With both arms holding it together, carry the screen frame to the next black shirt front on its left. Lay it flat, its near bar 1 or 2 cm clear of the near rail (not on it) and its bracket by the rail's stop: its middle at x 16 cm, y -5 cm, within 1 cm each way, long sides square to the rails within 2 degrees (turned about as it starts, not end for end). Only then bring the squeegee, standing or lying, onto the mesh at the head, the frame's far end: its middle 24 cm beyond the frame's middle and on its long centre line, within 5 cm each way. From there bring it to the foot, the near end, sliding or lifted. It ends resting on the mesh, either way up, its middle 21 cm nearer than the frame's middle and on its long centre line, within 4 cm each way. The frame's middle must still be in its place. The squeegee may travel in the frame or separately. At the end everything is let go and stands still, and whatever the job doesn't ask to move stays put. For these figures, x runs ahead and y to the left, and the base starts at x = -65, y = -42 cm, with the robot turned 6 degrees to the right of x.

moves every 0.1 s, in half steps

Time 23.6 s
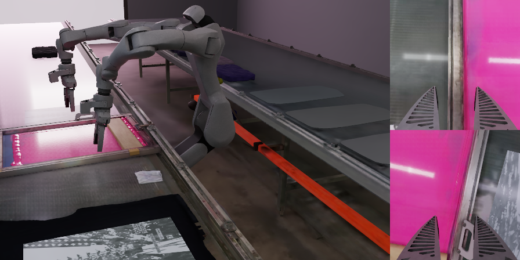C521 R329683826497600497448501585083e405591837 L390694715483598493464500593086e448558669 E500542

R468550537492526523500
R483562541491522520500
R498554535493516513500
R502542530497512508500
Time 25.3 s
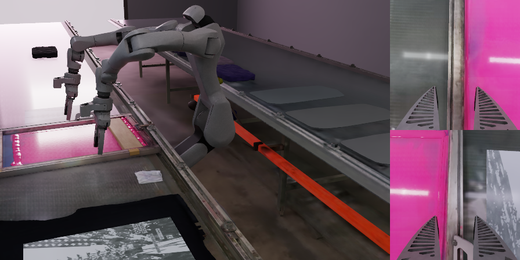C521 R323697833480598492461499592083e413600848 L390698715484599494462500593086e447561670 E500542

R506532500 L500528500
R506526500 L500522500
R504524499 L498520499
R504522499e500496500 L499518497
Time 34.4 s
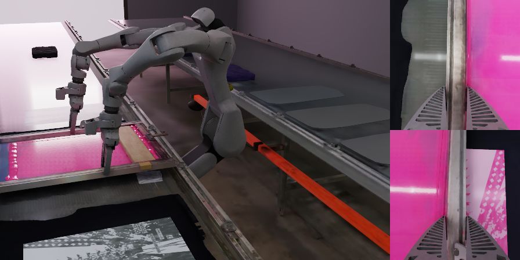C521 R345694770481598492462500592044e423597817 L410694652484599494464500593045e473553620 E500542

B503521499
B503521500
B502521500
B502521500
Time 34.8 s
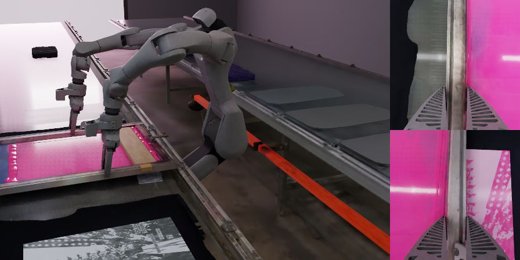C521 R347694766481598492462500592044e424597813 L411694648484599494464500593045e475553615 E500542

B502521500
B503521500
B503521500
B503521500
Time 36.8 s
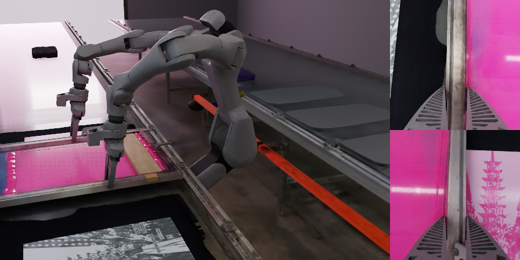C521 R354694743481598492462500592044e431597790 L419694624484599494464500593045e482553592 E500542

B503521500
B502521500
B502521500
B502521499
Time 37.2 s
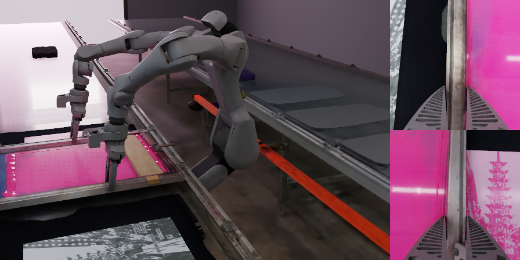C521 R356694738481598492462500592044e433597785 L420694620484599494464500593045e484553587 E500542

B503521500
B503521500
B503521500
B503521500
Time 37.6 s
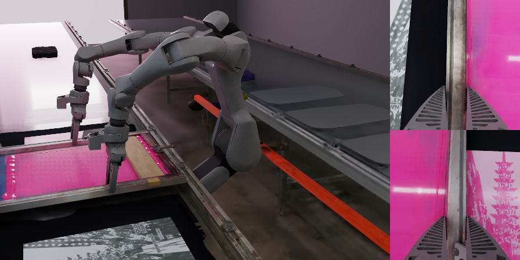C521 R357694733481598492462500592044e434597780 L422694615484599494464500593045e485553583 E500542

B502521500
B502521500
B502521500
B503521499
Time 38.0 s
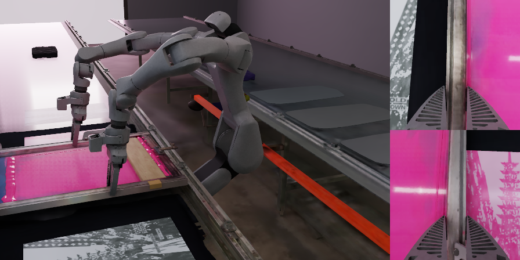C521 R359694729481598492462500592044e436597776 L423694611484599494464500593045e487553578 E500542

B503522500
B503522500
B503522500
B502521500
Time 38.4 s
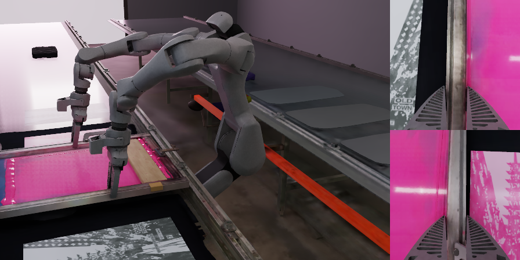C521 R360694724481598492462500593044e437597771 L425694606484599494464500593045e488553573 E500542

B502521500
B502521500
B503521500
B503521500
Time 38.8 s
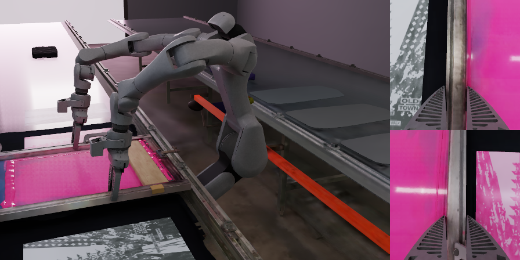C521 R362694719481598492462500593044e439597766 L426694601484599494464500593045e490553569 E500542

B503521500
B503521500
B502521500
B502521499
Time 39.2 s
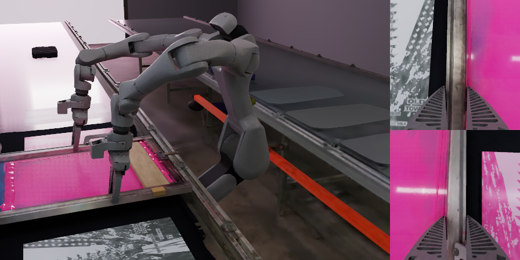C521 R363694715481598492462500593044e440597762 L428694597484599494464500593045e491553564 E500542

B502521500
B502521500
B503521500
B503521500
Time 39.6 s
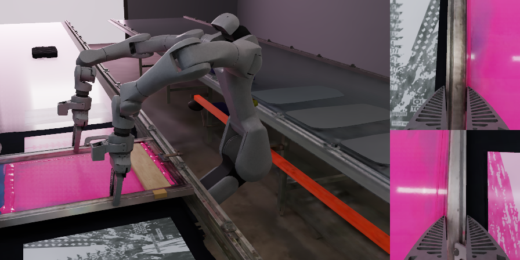C521 R365694710481598492462500593044e442597757 L429694592484599494464500593045e493553560 E500542

B503521500
B503521500
B503521500
B502521500
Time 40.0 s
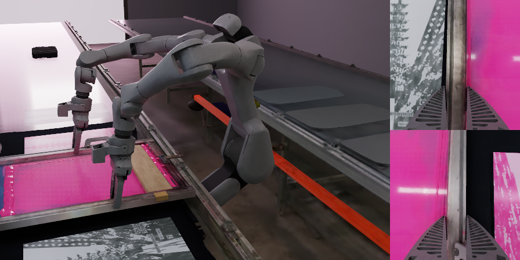C521 R366694706481598492462500593044e443597753 L431694587484599494464500593045e494553555 E500542

B502521500
B502521500
B503521500
B503521499
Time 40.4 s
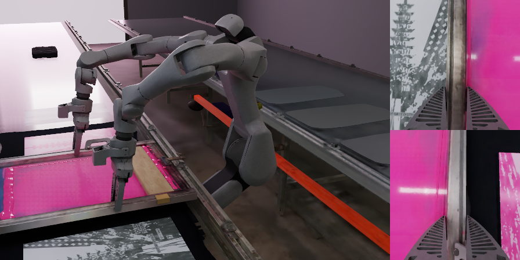C521 R368694701481598492462500593044e445597748 L432694583484599494464500593045e496553550 E500542

B503521499
B503521500
B502516500
B502511500
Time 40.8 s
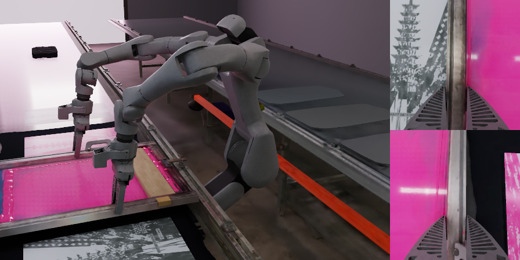C521 R369694697481598492462500593044e446597744 L433694578484599494464500593045e497553546 E500542

B502507500
hold
hold
hold
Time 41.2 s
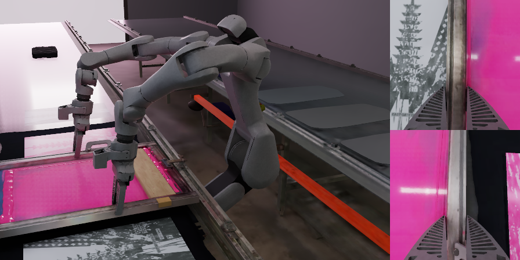C521 R369694696481598492462500593044e447597743 L434694577484599494464500593045e497553545 E500542

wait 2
R505498491 L503498492
R509498482 L506498483
R514498467 L512498466
R519500454 L517498453
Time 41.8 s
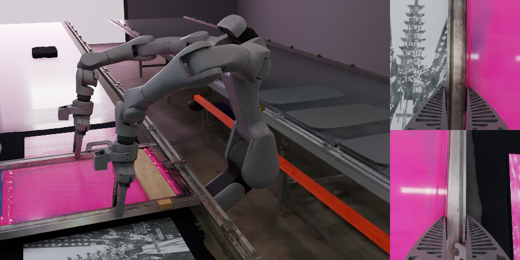C521 R371694691481598493462500593044e446597742 L435694573484599495464499593045e500553543 E500542

R526500439 L522498438
R530500428 L526498426e540490478
R533500420501502498490 L527498418500500500490e545490476
R532498416 L524494413
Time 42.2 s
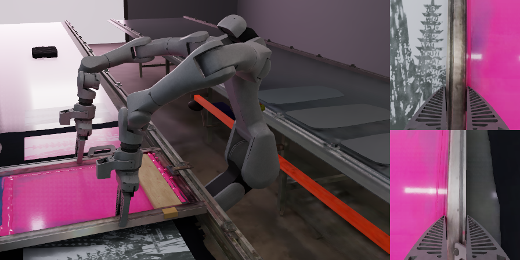C521 R377694677482598493463500593044e444598738 L440695558484599495465499594045e508552538 E500542

R531496413 L526494414500500500490
R533496414e482484468 L528494415
R535498415e480478465 L528496415503500499490
R526488414 L526494416
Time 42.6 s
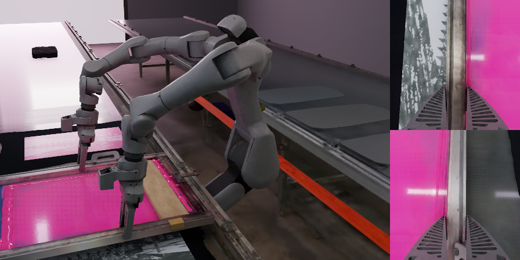C521 R383694660482598493463499593044e440596731 L446694541485599496465499594045e516553533 E500542

R527490412 L525494411e549516477
R535498413501502498490 L529496413e548520479
R538500416e480476444 L535502415
R536498415 L532500416
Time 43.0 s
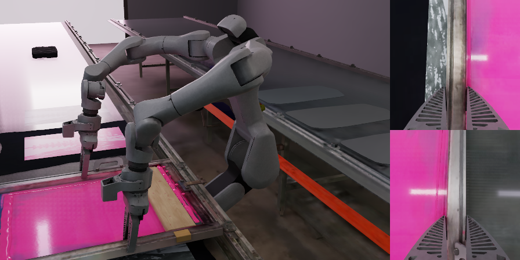C521 R389694643482598494464499593043e437594720 L452694524485599496466499594045e524555529 E500542

R527488412 L526496414500500500490
R533494412 L530496411
R535496413 L533498414
R535496415e494474428 L533498414
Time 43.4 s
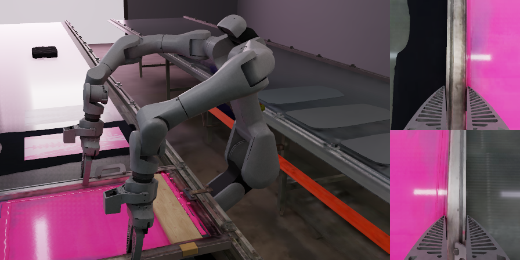C521 R395693626482598494464499593043e434591707 L457694506485599496466499594045e527556528 E500542

R535496415e497476425 L533498414e512512496
R533494414 L533498414
R533496418 L531502418
R537500424501502498490 L531502424
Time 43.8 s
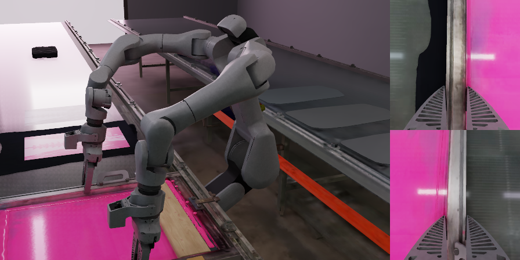C521 R400692609481598494464499593043e434589693 L462693490485599497466498594045e527559528 E500542

R533510437e514494437 L525506435
R528516451 L518512449498502499490
R514524473 L506526470
R510538489 L501536485
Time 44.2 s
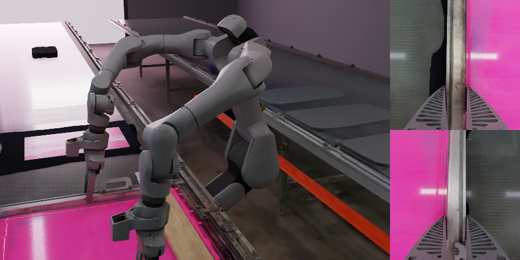C521 R404695601482598494465499594043e437590684 L465697481485599496467499594044e523561528 E500542

R510540497 L503534497
R506534500 L501528498
R504520501 L498514499
R503510503e501494496 L497504501
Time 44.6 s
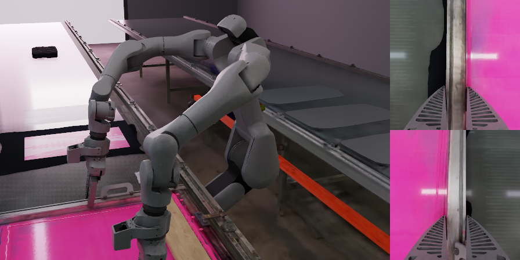C521 R404700600482598494465499594043e437592683 L466702481486599496467499594045e521564528 E500542

R503504503e501490496
L496498501
R504500501 L496498499
R506502502
R503502503
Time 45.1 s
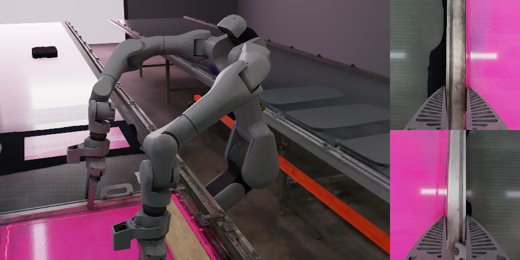C521 R404700600482598494465499594043e437591683 L466702481486599496467499594044e521564528 E500542

R504500501
hold
hold
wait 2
R504506499 L501504498
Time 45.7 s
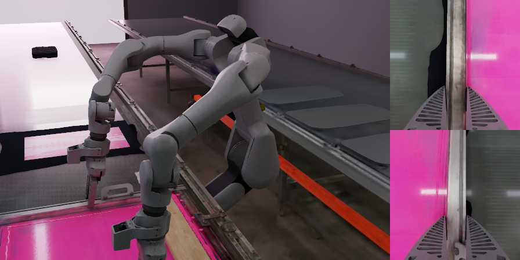C521 R404701601482598494465499594043e437592683 L466702481485599496467499594044e521564528 E500542

R507512498 L503508497501500498490
R507514498 L505510498
R504512499 L504510499
R502512501 L504510501
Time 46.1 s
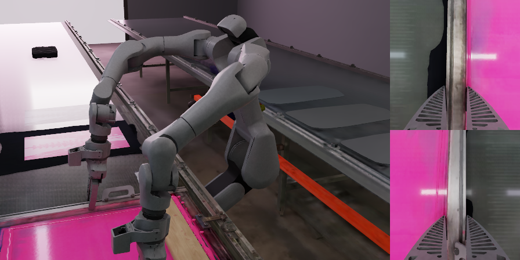C521 R405703600483598494465499594043e438593682 L466704480486599496467499594044e519565529 E500542

R500510500 L502510501
R500506500 L504506501
hold
R500502500500500500540 L504500501500500500540
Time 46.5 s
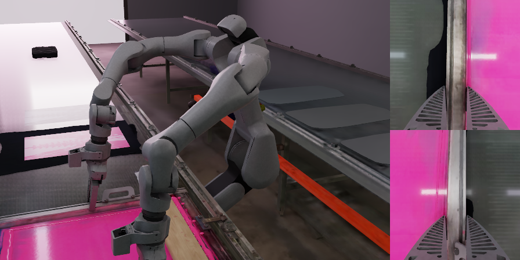C521 R405704600483598494466499594045e438593682 L466705480486599496467499594046e519566529 E500542

R500502500500500500540 L502500501500500500540
R503500499500498500536 L504500501500500500535
R507502498501498498510 L505502504500500500509
R507502498 L505502504
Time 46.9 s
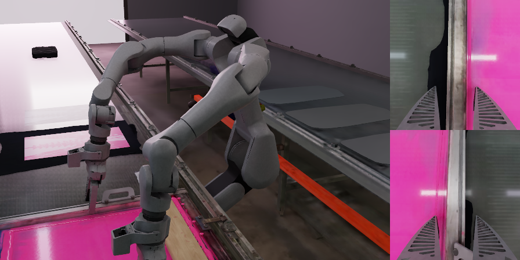C521 R404704600482598494465499594082e438593682 L466705480486599496467500594082e519566529 E500542

R504500499 L503500503
R504500499
hold
hold
hold
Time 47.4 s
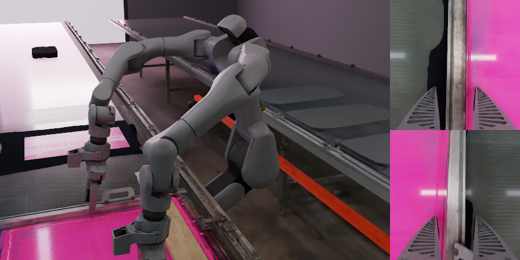C521 R405704600483598495465499594082e438593682 L466705480486599496467499594082e520565529 E500542

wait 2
R501484503 L502486505500502500500
R501470504 L506472508501506498500
R492442510 L510444514501514498500
R488420515 L512422521501518498500
